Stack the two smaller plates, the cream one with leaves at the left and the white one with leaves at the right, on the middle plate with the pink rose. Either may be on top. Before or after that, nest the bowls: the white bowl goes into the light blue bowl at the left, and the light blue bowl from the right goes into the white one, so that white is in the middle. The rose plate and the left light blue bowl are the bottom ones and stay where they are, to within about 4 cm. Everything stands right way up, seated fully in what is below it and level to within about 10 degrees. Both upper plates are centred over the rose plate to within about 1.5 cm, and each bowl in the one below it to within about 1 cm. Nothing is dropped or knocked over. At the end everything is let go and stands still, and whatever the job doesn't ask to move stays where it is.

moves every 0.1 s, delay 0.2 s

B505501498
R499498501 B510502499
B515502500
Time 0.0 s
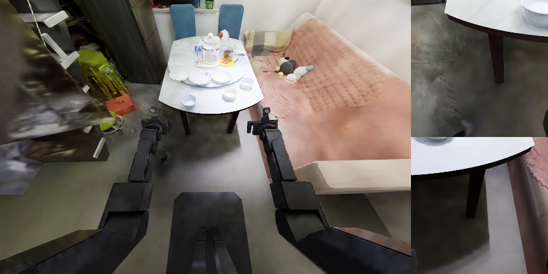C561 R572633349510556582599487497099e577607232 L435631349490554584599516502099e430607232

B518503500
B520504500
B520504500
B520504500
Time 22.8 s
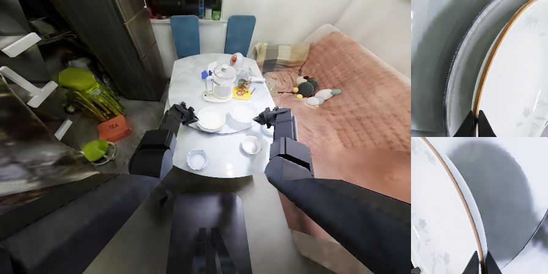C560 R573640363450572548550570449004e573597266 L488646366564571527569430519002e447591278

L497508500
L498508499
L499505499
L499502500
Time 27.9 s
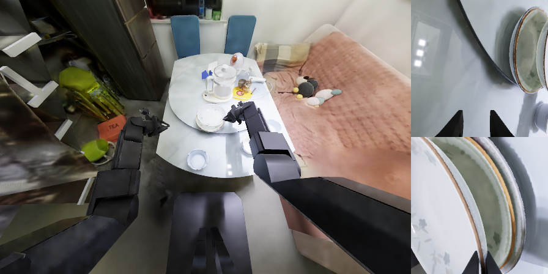C560 R526639363435572524566569471004e564593274 L447630343556568547569430520020e423601242

R493518494497499501497
R494517494497499501497
R495514495
R494512496
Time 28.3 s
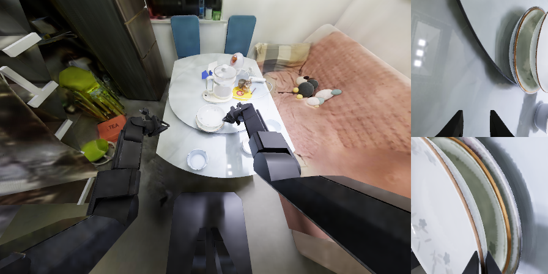C560 R526643364435572525566569471004e564593275 L448630343556568547569430520020e423601242

R494512496
R494513496
R495512495
R495508495
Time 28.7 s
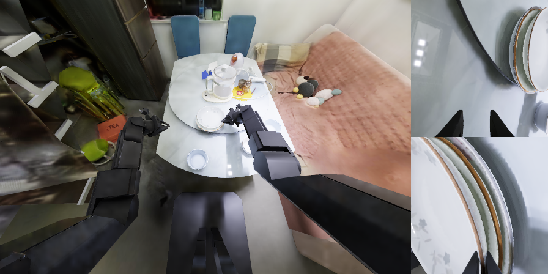C560 R525646364435572525566569471004e564592276 L448630343556568547569430520020e423601242

R495506495
R495505496
R495505496
R495505496
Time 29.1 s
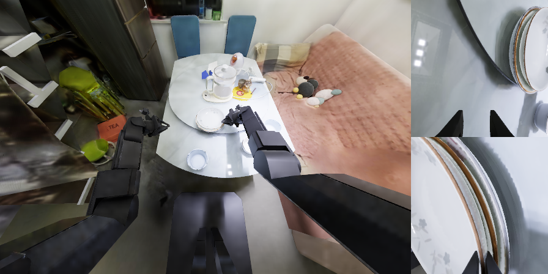C560 R525648364435572524566569471004e564592277 L448630343556568547569430520020e423601242

R497503497
R497503497
R497503497
R497503497
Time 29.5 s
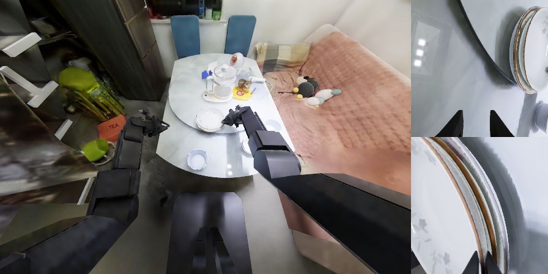C560 R525648363435572524566569471004e564592277 L448630343556568547569430520020e423601242

R497503497
R497502497
R498502498
R499501499e504499500
hold
R505501499
R506500501
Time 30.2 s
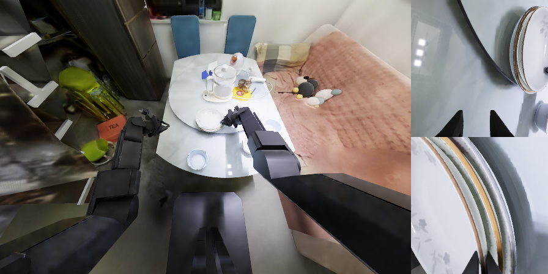C560 R523648363434571523565570470004e564591277 L448630343556568547569430520020e423601242

R505499502
R505499501
R504499501
R502499501
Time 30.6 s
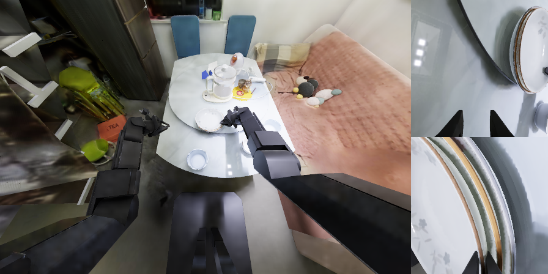C560 R523649363434572522566569471004e564591277 L448630343556568547569430520020e423601242

R502499501
R502499500
hold
hold
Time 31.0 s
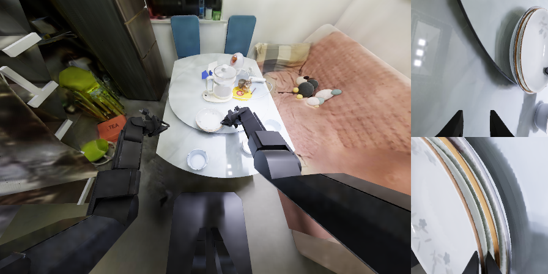C560 R524649363434572523566569470004e565591277 L448630343556568547569430520020e423601242

hold
hold
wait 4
R497498501500500500517
R496496501500500500517
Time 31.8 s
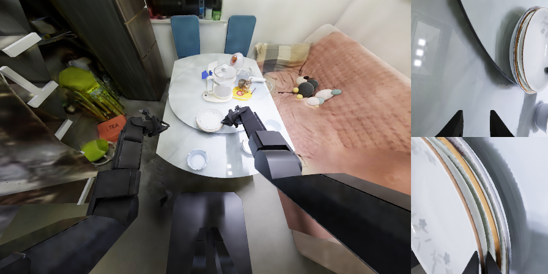C560 R524648363435572523566569471004e565591277 L448630343556568547569430520020e423601242

R504488497500500500513
R512484492
R521483489501500498500
R529485486501500496500
